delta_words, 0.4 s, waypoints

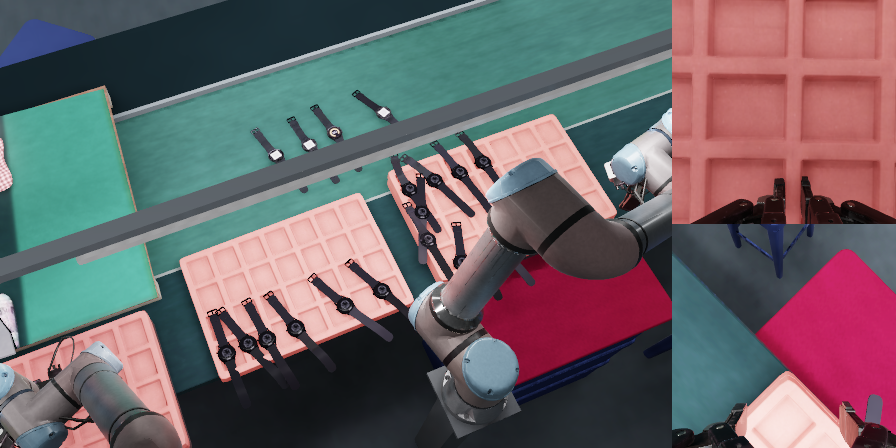R 709 1480 825, 0 100 1, -39 1 -92, 76. L -617 1545 305, 0 100 0, 39 0 -92, 15. Camera 1622, 0 89 45, 100 0 0

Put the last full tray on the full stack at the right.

R left 137 down 2 near 33 tipaway 0 open 1 L right 16 up 62 away 27 cw 3 open 61
